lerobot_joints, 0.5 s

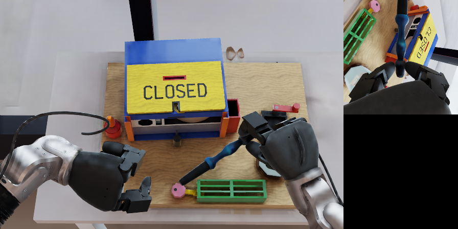R joints -20 -60 38 -15 -23 6 -30, 324 -108 170, 49 53 -69, 52 46 72, 17, tips -11 64 126, -11 90 123, -47 34 57. L joints -50 74 -52 -13 91 -31 72, 245 73 188, 41 -47 -78, -73 -68 2, 27, tips 25 59 120, 28 93 125, 51 33 44. Camera 3 2 892, 45 3 -89, 4 -100 -1
{"right_j1.pos": -19.9, "right_j2.pos": -59.6, "right_j3.pos": 37.6, "right_j4.pos": -14.5, "right_j5.pos": -23.0, "right_j6.pos": 6.1, "right_j7.pos": -30.0, "right_grip.pos": 18, "right_thumb_x.pos": -10.9, "right_thumb_y.pos": 63.6, "right_thumb_z.pos": 125.6, "right_index_x.pos": -10.9, "right_index_y.pos": 89.6, "right_index_z.pos": 123.0, "right_middle_x.pos": -47.3, "right_middle_y.pos": 34.2, "right_middle_z.pos": 56.8, "left_j1.pos": -50.3, "left_j2.pos": 74.4, "left_j3.pos": -51.8, "left_j4.pos": -12.7, "left_j5.pos": 91.5, "left_j6.pos": -30.8, "left_j7.pos": 71.8, "left_grip.pos": 29, "left_thumb_x.pos": 25.2, "left_thumb_y.pos": 59.0, "left_thumb_z.pos": 120.2, "left_index_x.pos": 28.3, "left_index_y.pos": 93.3, "left_index_z.pos": 125.0, "left_middle_x.pos": 51.1, "left_middle_y.pos": 33.1, "left_middle_z.pos": 44.4}

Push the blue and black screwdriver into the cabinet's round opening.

{"right_j1.pos": -26.2, "right_j2.pos": -52.7, "right_j3.pos": 41.5, "right_j4.pos": -14.5, "right_j5.pos": -28.2, "right_j6.pos": 10.0, "right_j7.pos": -26.7, "right_grip.pos": 0, "right_thumb_x.pos": -10.9, "right_thumb_y.pos": 63.9, "right_thumb_z.pos": 125.5, "right_index_x.pos": -11.1, "right_index_y.pos": 90.3, "right_index_z.pos": 123.2, "right_middle_x.pos": -47.3, "right_middle_y.pos": 34.2, "right_middle_z.pos": 56.8, "left_j1.pos": -52.4, "left_j2.pos": 73.1, "left_j3.pos": -52.1, "left_j4.pos": -15.1, "left_j5.pos": 91.1, "left_j6.pos": -33.4, "left_j7.pos": 68.3, "left_grip.pos": 35, "left_thumb_x.pos": 25.0, "left_thumb_y.pos": 59.7, "left_thumb_z.pos": 120.1, "left_index_x.pos": 28.1, "left_index_y.pos": 92.6, "left_index_z.pos": 124.8, "left_middle_x.pos": 51.0, "left_middle_y.pos": 33.2, "left_middle_z.pos": 44.3}
